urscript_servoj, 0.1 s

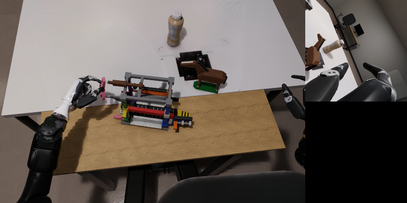R joints -10 -66 23 -23 5 6 -53, 427 -341 316, 85 52 -1, 25 -38 89, 26, tips -1 92 171, -1 139 178, -14 100 120, -32 100 120, -50 102 118. L joints -29 37 -10 3 -27 16 -14, 518 201 210, 21 -98 -1, 98 21 2, 15, tips -1 104 162, -4 138 173, 7 102 116, 26 106 115, 44 111 111. Camera 117 64 872, 44 -3 -90, -8 -100 0
servoj([-0.1692, -1.1516, 0.3957, -0.3968, 0.0929, 0.1046, -0.9221]) # right
rq_move(189) # right
set_thumb([-0.001, 0.092, 0.171]) # right
set_index([-0.001, 0.139, 0.178]) # right
set_middle([-0.014, 0.100, 0.120]) # right
set_ring([-0.032, 0.100, 0.120]) # right
set_little([-0.050, 0.102, 0.118]) # right
servoj([-0.5010, 0.6544, -0.1829, 0.0510, -0.4778, 0.2854, -0.2398]) # left
rq_move(215) # left
set_thumb([-0.001, 0.104, 0.162]) # left
set_index([-0.004, 0.138, 0.173]) # left
set_middle([0.007, 0.102, 0.116]) # left
set_ring([0.026, 0.106, 0.115]) # left
set_little([0.044, 0.111, 0.111]) # left

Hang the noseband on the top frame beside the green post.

rq_move(182) # right
set_ring([-0.032, 0.100, 0.119]) # right
servoj([-0.5088, 0.6822, -0.2414, 0.0443, -0.5247, 0.2764, -0.1905]) # left
rq_move(255) # left
set_thumb([-0.001, 0.103, 0.162]) # left
